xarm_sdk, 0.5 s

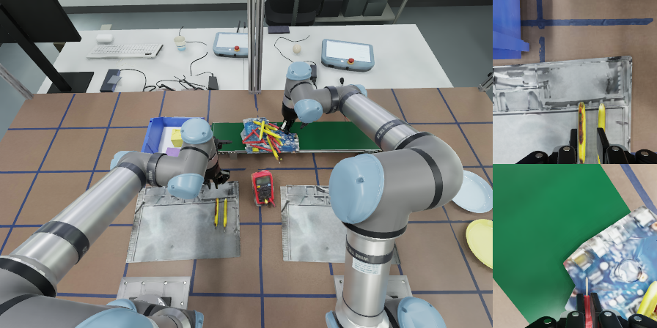R 688 -127 92, 0 0 -100, -82 57 0, 10. L 416 167 135, -2 -1 -100, 1 -100 1, 22. Camera 48 39 930, 50 1 -87, -1 -100 -1
right.set_servo_cartesian([687.9, -126.7, 92.1, -179.9, 0.1, -124.6])
right.set_gripper_position(97)
left.set_servo_cartesian([416.1, 167.4, 135.5, 179.7, 1.3, 0.4])
left.set_gripper_position(214)

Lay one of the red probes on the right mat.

right.set_servo_cartesian([648.6, -128.9, 175.7, -180.1, -0.1, -129.3])
right.set_gripper_position(4)
left.set_servo_cartesian([431.5, 155.9, 182.0, 180.1, 0.1, -0.4])
left.set_gripper_position(212)
